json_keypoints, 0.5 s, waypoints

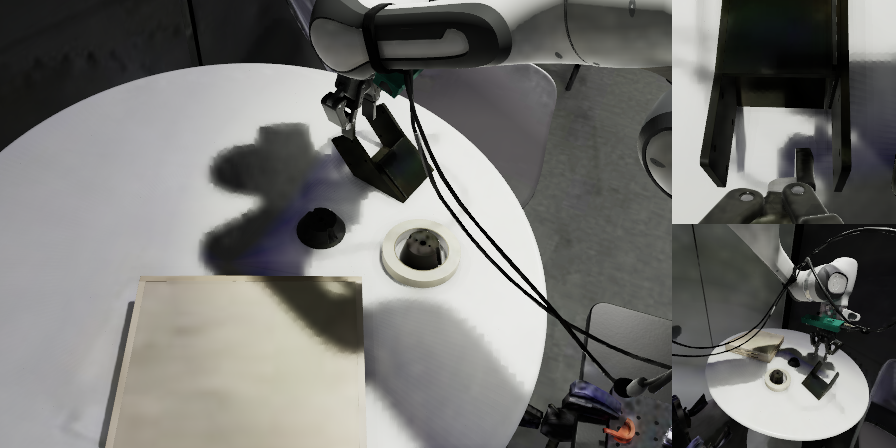R 599 -349 119, 0 -5 -100, 37 93 -5, 41. Camera 385 450 884, 19 -61 -77, -95 -30 0
{"arm": {"points": [598.3, -342.0, 239.3, 587.7, -376.7, 120.9, 609.9, -320.3, 118.0]}}

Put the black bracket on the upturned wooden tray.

{"arm": {"points": [602.9, -351.1, 176.3, 591.5, -379.9, 56.6, 612.3, -323.8, 56.1]}}
